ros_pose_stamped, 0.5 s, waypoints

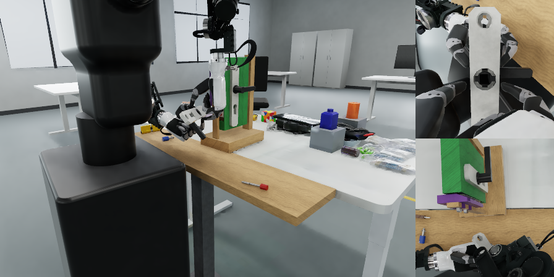R 222 -78 177, -43 62 -65, 38 -53 -76, 46, tips -3 102 205, -4 169 213, -13 120 143, -34 125 145, -52 130 146. L 238 -52 166, 10 -79 60, 38 -53 -76, 38, tips 11 106 207, 12 165 213, 20 120 144, 41 126 145, 59 131 145. Camera -231 -769 348, 55 78 -30, 81 -58 -1
right_pose: {position: {x: 0.2216, y: -0.0781, z: 0.1768}, orientation: {x: -0.867, y: -0.274, z: 0.121, w: 0.398}}
right_gripper: {position: 0.0464}
right_thumb: {thumb_x: -0.0027, thumb_y: 0.1023, thumb_z: 0.2052}
right_index: {index_x: -0.0041, index_y: 0.1689, index_z: 0.2129}
right_middle: {middle_x: -0.0127, middle_y: 0.1202, middle_z: 0.1433}
right_ring: {ring_x: -0.0338, ring_y: 0.1247, ring_z: 0.1447}
right_little: {little_x: -0.0518, little_y: 0.1304, little_z: 0.1461}
left_pose: {position: {x: 0.2379, y: -0.0516, z: 0.1660}, orientation: {x: 0.040, y: 0.445, z: -0.873, w: 0.195}}
left_gripper: {position: 0.0383}
left_thumb: {thumb_x: 0.0107, thumb_y: 0.1065, thumb_z: 0.2069}
left_index: {index_x: 0.0123, index_y: 0.1650, index_z: 0.2125}
left_middle: {middle_x: 0.0202, middle_y: 0.1196, middle_z: 0.1440}
left_ring: {ring_x: 0.0406, ring_y: 0.1256, ring_z: 0.1450}
left_little: {little_x: 0.0585, little_y: 0.1308, little_z: 0.1455}

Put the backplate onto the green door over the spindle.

right_pose: {position: {x: 0.2561, y: -0.0956, z: 0.1989}, orientation: {x: -0.856, y: -0.279, z: 0.089, w: 0.427}}
right_gripper: {position: 0.0534}
right_thumb: {thumb_x: -0.0027, thumb_y: 0.1027, thumb_z: 0.2052}
right_index: {index_x: -0.0041, index_y: 0.1687, index_z: 0.2128}
left_pose: {position: {x: 0.2376, y: -0.0519, z: 0.1662}, orientation: {x: 0.040, y: 0.444, z: -0.874, w: 0.194}}
left_gripper: {position: 0.0000}
left_index: {index_x: 0.0123, index_y: 0.1646, index_z: 0.2124}
left_middle: {middle_x: 0.0202, middle_y: 0.1197, middle_z: 0.1440}
